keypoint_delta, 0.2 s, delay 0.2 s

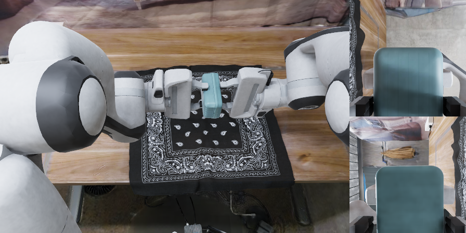R 136 655 483, -100 0 -5, 0 100 -1, 78. L 82 656 483, 100 -1 2, -1 -100 -1, 73. Camera 881, 0 85 53, 100 0 0

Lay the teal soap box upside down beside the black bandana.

R495500502498502508500502508 L500500500500507500500492500
